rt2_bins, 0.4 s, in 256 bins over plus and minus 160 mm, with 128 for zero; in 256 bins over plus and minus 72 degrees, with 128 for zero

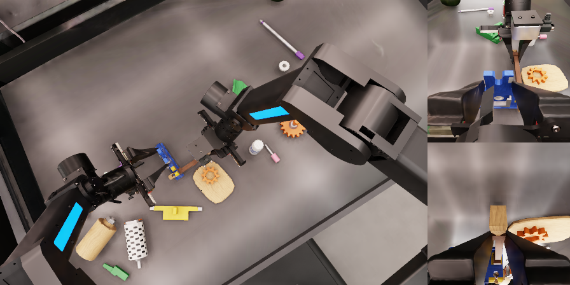R 406 -38 30, -2 50 -87, -100 -1 2, 13. L 451 80 94, -1 -87 -50, -100 1 0, 40. Camera 298 22 767, 16 -11 -98, -58 -81 -1

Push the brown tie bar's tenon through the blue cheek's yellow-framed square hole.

0 128 128 124 128 128 128 255 128 128 124 128 128 128 255
